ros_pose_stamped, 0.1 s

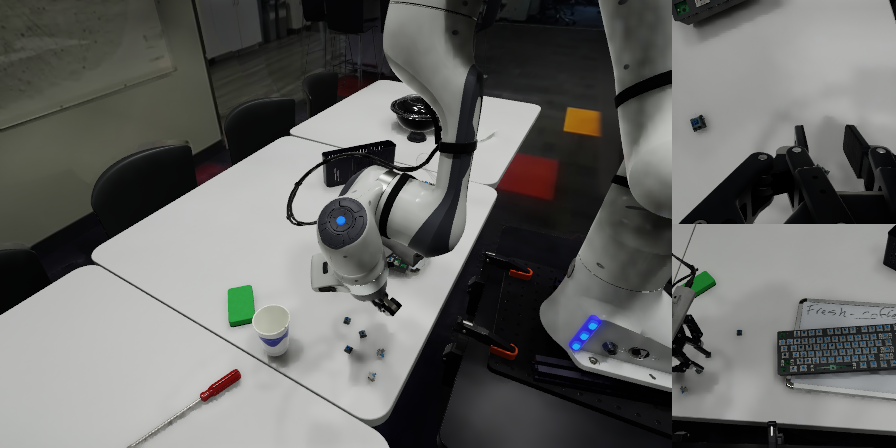R 358 72 84, 1 -45 -89, -95 27 -15, 34. Camera 154 567 689, 41 -68 -60, -87 -50 -2
pose: {position: {x: 0.3579, y: 0.0718, z: 0.0844}, orientation: {x: 0.575, y: -0.786, z: 0.189, w: 0.130}}
gripper: {position: 0.0342}

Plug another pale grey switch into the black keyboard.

pose: {position: {x: 0.3413, y: 0.1102, z: 0.0904}, orientation: {x: 0.542, y: -0.822, z: 0.143, w: 0.099}}
gripper: {position: 0.0343}
